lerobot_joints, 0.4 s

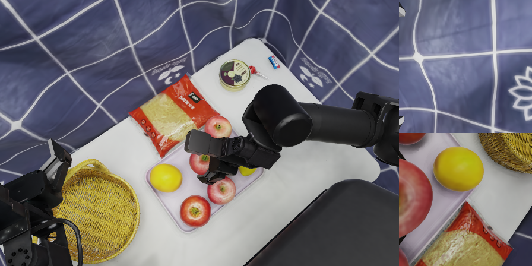R joints -11 -38 37 -132 -72 76 -39, 292 -63 82, 35 35 -87, 70 -71 -1, 76. L joints 1 9 8 -155 16 74 -1, 461 224 340, 95 -14 -27, -15 -99 -1, 107. Camera 168 45 832, 25 -19 -95, -60 -80 0
{"right_j1.pos": -11.1, "right_j2.pos": -37.5, "right_j3.pos": 36.8, "right_j4.pos": -131.6, "right_j5.pos": -71.7, "right_j6.pos": 76.0, "right_j7.pos": -39.0, "right_grip.pos": 71, "left_j1.pos": 1.1, "left_j2.pos": 9.3, "left_j3.pos": 7.7, "left_j4.pos": -154.6, "left_j5.pos": 16.1, "left_j6.pos": 74.1, "left_j7.pos": -1.4, "left_grip.pos": 100}

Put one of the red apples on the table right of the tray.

{"right_j1.pos": -10.3, "right_j2.pos": -47.8, "right_j3.pos": 32.9, "right_j4.pos": -136.9, "right_j5.pos": -79.1, "right_j6.pos": 72.6, "right_j7.pos": -38.6, "right_grip.pos": 57, "left_j1.pos": 1.1, "left_j2.pos": 9.3, "left_j3.pos": 7.7, "left_j4.pos": -154.6, "left_j5.pos": 16.1, "left_j6.pos": 74.1, "left_j7.pos": -1.4, "left_grip.pos": 100}
